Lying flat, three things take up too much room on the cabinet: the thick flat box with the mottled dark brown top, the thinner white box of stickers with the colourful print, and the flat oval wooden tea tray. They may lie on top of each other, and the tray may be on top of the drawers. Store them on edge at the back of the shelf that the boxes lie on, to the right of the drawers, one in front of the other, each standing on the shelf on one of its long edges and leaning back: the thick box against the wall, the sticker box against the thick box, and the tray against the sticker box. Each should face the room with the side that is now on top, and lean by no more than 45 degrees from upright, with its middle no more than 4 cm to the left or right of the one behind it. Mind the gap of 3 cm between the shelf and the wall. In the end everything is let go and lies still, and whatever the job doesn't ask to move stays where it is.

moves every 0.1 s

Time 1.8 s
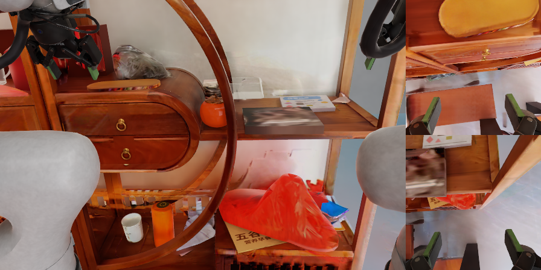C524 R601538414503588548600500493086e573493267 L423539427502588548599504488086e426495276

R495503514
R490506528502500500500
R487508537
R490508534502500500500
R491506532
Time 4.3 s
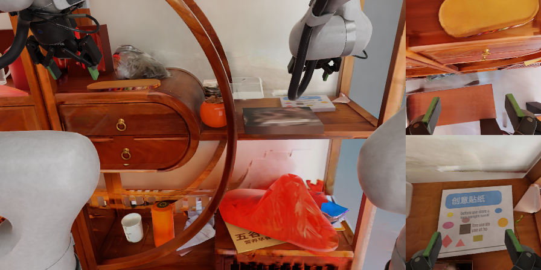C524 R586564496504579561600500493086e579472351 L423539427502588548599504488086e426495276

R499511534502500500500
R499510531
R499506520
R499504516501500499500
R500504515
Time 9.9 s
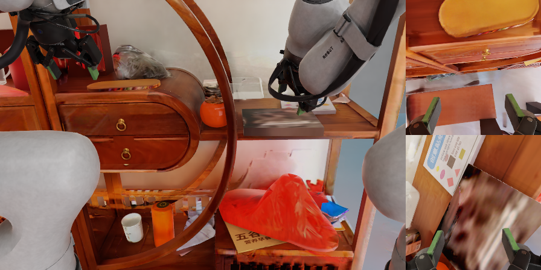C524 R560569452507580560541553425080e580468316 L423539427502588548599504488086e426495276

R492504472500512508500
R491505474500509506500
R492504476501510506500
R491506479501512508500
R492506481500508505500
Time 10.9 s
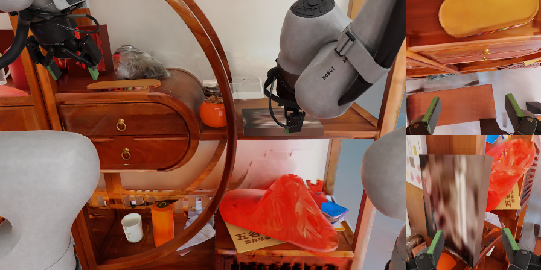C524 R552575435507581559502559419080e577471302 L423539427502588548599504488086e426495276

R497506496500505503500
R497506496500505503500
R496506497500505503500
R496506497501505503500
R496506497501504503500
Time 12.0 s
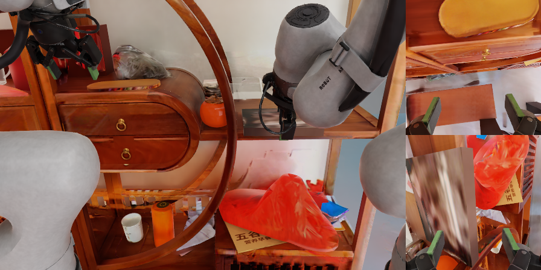C524 R550578433507581558489559420080e574471302 L423539427502588548599504488086e426495276

hold
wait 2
R505486512498500500492
R509471524496500500492
R511471532494500500484
R509483531494499501490
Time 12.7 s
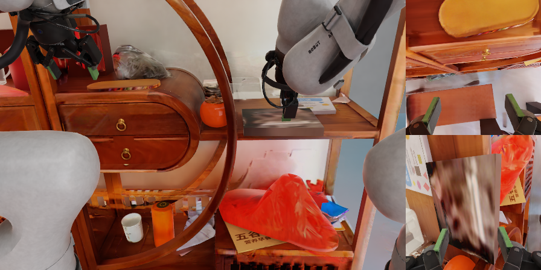C524 R553569443507584554489554417065e579470307 L423539427502588548599504488086e426495276

R507492525496499501493
R508494527496499500488
R508496529495499500488
R510498534495499501491
R510498534495499501488
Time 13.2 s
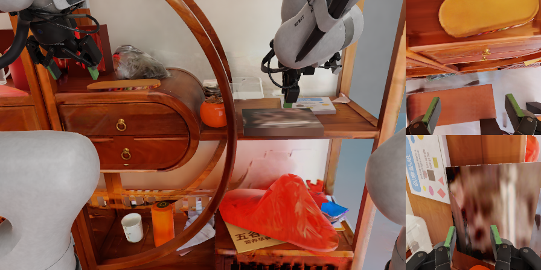C524 R558567458505588547490547412047e580468323 L423539427502588548599504488086e426495276

R509498532495499501488
R510498533495500500492
R510499534495500500488
R509499534495499501488
R510497533496499501488
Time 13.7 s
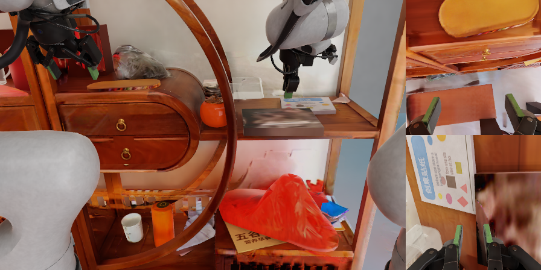C524 R563567475504592538491539408027e577469341 L423539427502588548599504488086e426495276

R510499533496499500484
R509501533495499500488
R509501534495500501492
R510502535496500501492
R509503534496499500492
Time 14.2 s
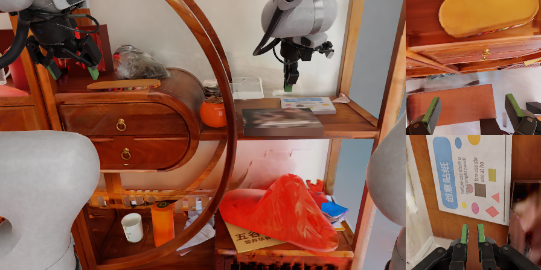C524 R568569492503595531492531405008e574475358 L423539427502588548599504488086e426495276

R509503532496499500493
R509503533496500501500
R508504533496500501500
R507505532496500500500
R504503520498500500490
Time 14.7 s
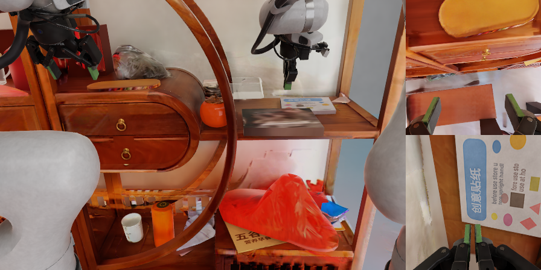C524 R572572508502597524492524403005e572485375 L423539427502588548599504488086e426495276

R503501515
R504501513499500501496
R505504516
R504504515498500500500
R503500510
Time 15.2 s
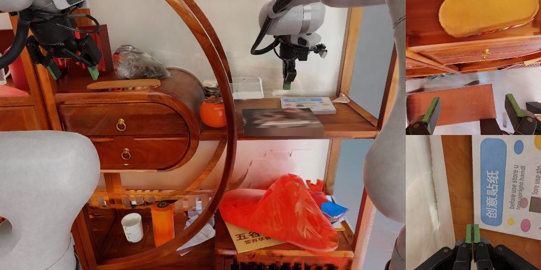C524 R573574514502597522493522403000e573491382 L423539427502588548599504488086e426495276

R502499508
R503500507
R503501508499500500500
R502500508
R502500507
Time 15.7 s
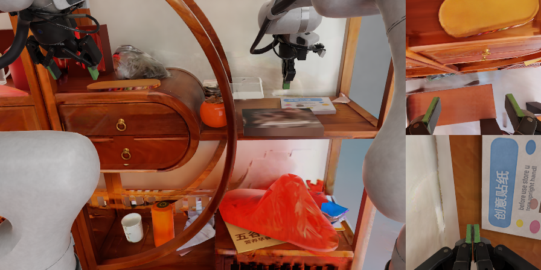C524 R574575518502598521493521402000e573494386 L423539427502588548599504488086e426495276

R502500504
R502499501
R502498500
R502499500
R501499500
R501498500
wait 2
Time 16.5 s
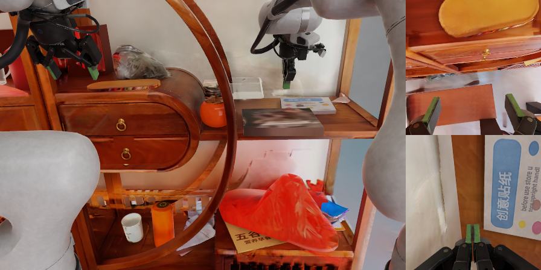C524 R574574518502598521493521403000e573495386 L423539427502588548599504488086e426495276

hold
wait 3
R501515504
R502529508
R501525509
R500515505
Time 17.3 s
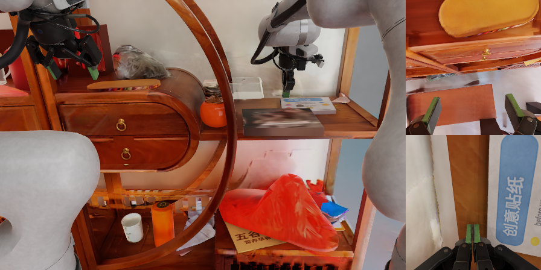C524 R575584520502598521493521403000e573499389 L423539427502588548599504488086e426495276

R499509501
R500510496
R500506495
R498499487
R498499481
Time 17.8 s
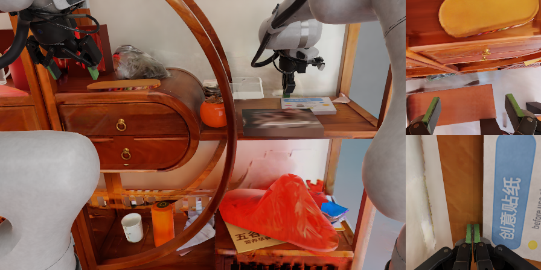C524 R574586517502598521493521403000e573496387 L423539427502588548599504488086e426495276

R497501478
R498501478
R499501484
R499501488
R498482489502500500514
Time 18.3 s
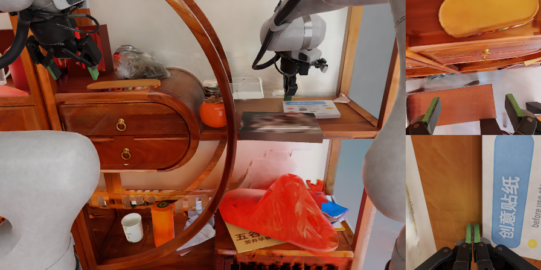C524 R574585509502598522493522403002e573489379 L423539427502588548599504488086e426495276

R497463487503500500500
R493459472505501500512
R490472462506501499500
R489491461506501499516
R490497465506501499514
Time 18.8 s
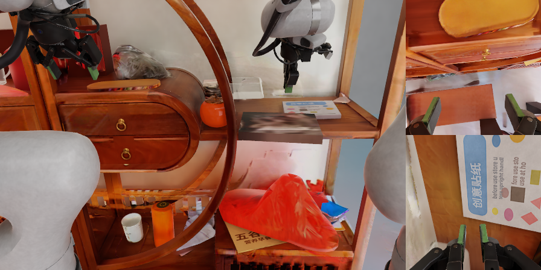C524 R569570494503595530492530405024e574476361 L423539427502588548599504488086e426495276

R493498470505501499511
R491498468505501499517
R490497466505501500515
R491498467505500500512
R491498467505500500517
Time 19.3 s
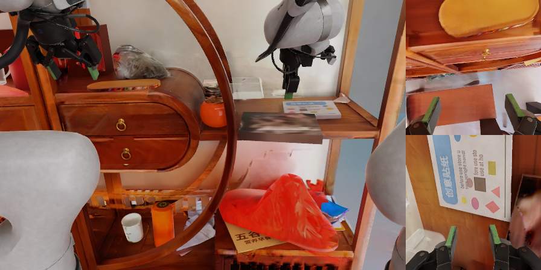C524 R564569477504592538491539408047e576470343 L423539427502588548599504488086e426495276

R490497468505501499514
R490497467505501499511
R490498467505501500517
R491498467506501500515
R491498468506501499512
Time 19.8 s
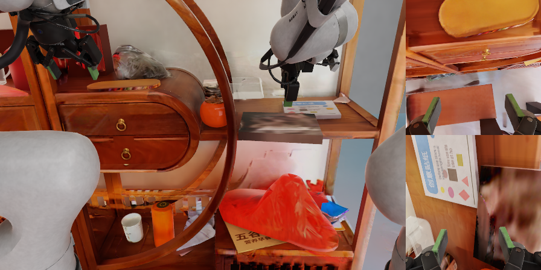C524 R558567460505588547491547412073e579468326 L423539427502588548599504488086e426495276

R491501467505501499509
R491503468505501500506
R491503469505501500500
R492506469505501500500
R493508471504501500500
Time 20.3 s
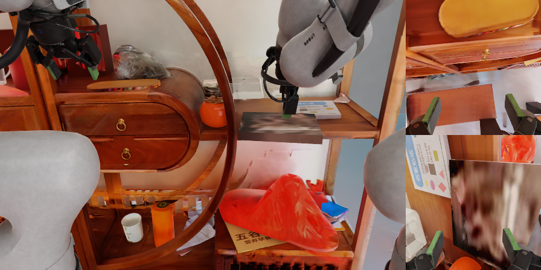C524 R554568445507584553490554416081e579469310 L423539427502588548599504488086e426495276

R493509474504500500500
R496505484
R497507490502501500500
R497511493
R497513493502500500500
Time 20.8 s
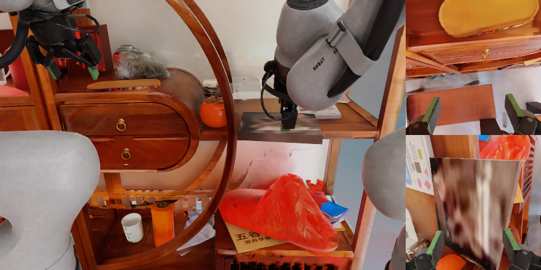C524 R551574436507582557490557419081e577471302 L423539427502588548599504488086e426495276

R498509495
R499507497
R498505497
R498506497
R498506497501500500500
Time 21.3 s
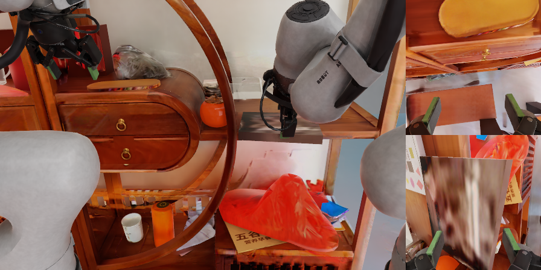C524 R550577434508581558490558419081e575471302 L423539427502588548599504488086e426495276

R499506497
R499504498
hold
hold
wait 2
R500506505502502500500 L504500515503500499495
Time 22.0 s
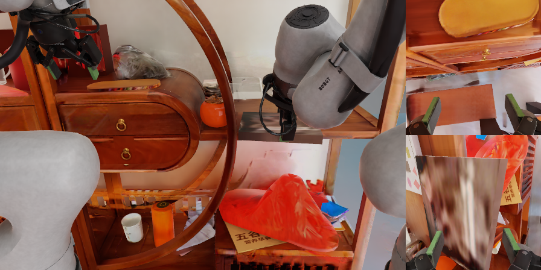C524 R550579433508581558490559420081e572471303 L423539427502587549599504488086e426494277

R499513510504504500500 L509501529505499499495
R498516511503504500500 L511503533505499499495
R497514511503504500500 L511502532505499499494
R497512511504504499500e453509512 L510498532506499498495
R498514510504504499500e451512511 L510501530505500499500
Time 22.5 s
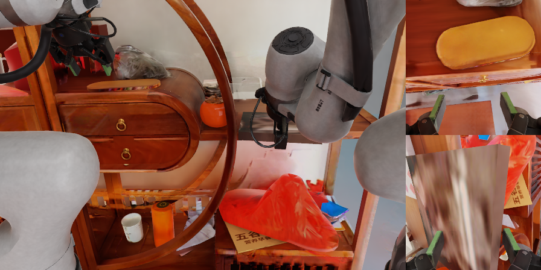C524 R549586438513577562484564424081e556472311 L428539443503582557599503490075e425484288

R501508506502502499500 L510501532505500499495
R499502502 L510499533505499498495
L510501531505499498500
R500500498500500500477e497502494 L511502532505499499495
R499499497500500500477e497503491 L510500532506499499495
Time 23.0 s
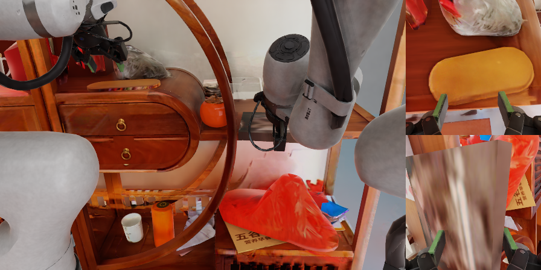C524 R549587439513576563484564425073e550474312 L433540459504576565600502491067e426475303

R499498495500500500481 L510500530505500499500
R499495496500500500460 L510501531505500498495
R500496496499500500460 L511500533506499498495
R501496496499500500460 L510501531505499499500
R501486496499500500460 L505501517
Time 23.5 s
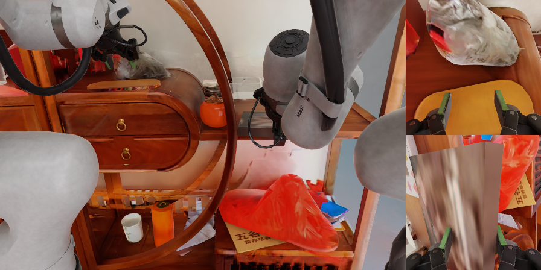C524 R548584438513576564484565426057e552475307 L438540475505570571600501492060e427470318

R501476496499501500460e518502474 L499499504
R501470497499501500460e519503471 L498498498
R501472498499500500460
R503476502499500500460
R503475505498500500461
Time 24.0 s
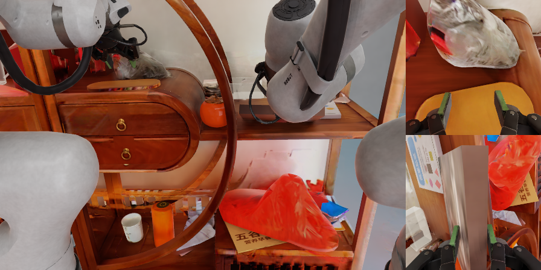C524 R549569439514576564484565426036e560475297 L438540475505570571600501493060e427470319

R504475508499500500464
R504476508499500500467
R505479511499500500470
R505480511499500500473
R502488507499500501475
